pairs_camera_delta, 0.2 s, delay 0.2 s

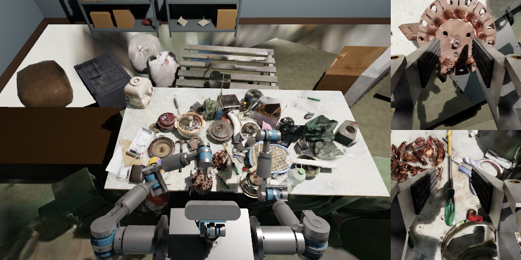R 267 141 1406, -15 33 93, 94 -24 24, 43. L 40 274 1275, 1 56 83, 82 47 -33, 39. Camera 1372, -1 -56 -83

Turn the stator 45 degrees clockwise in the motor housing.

R: position x=+0 y=+0 z=+0 grip=+1 | L: position x=+4 y=-18 z=-26 rotation rx=+0.6 ry=+0.5 rz=+0.0 grip=+11
